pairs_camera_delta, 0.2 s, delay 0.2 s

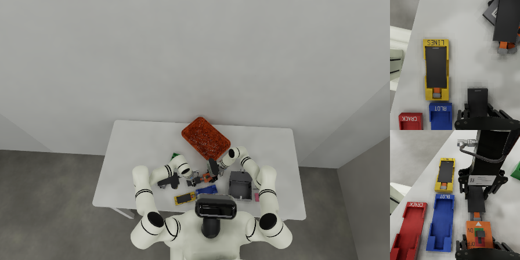R 91 290 1424, -39 55 74, -29 -84 47, 48. L -9 312 1405, 16 43 89, -28 -84 46, 39. Camera 1405, -1 -48 -87

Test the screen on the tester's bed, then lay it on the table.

R: position x=-2 y=+1 z=-1 rotation rx=-0.2 ry=-0.3 rz=+0.1 grip=-13 | L: position x=+14 y=-3 z=+0 rotation rx=+0.2 ry=+1.0 rz=-0.3 grip=-9
